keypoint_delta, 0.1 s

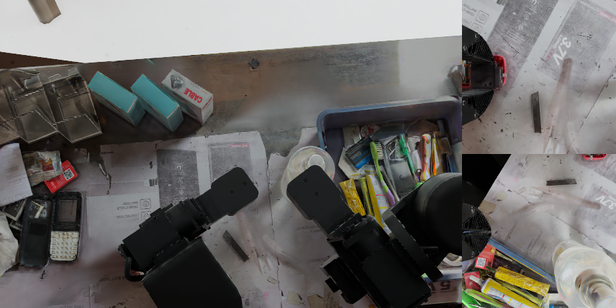R 156 805 2, 0 100 0, 79 0 61, 0. L -79 882 38, 1 100 0, 57 0 -82, 35. Camera 916, 0 98 20, 100 0 0

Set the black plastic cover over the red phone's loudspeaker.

R500500500501500500501500500 L495500503494500508505500491
